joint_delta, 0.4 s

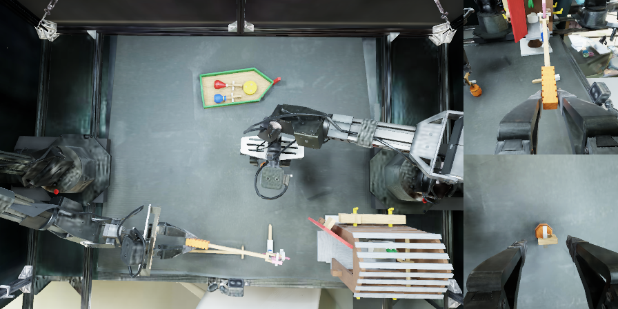R joints -17 17 14 27 66 -115, 25 -77 77, -42 3 -91, 7 100 0, 44. L joints -42 -7 59 -48 -48 28, -163 104 178, -14 -97 -22, -99 14 1, 16. Camera -6 -1 870, 7 2 -100, 2 -100 -2

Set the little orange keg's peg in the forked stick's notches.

R502503498505504495456 L519515485520508493484
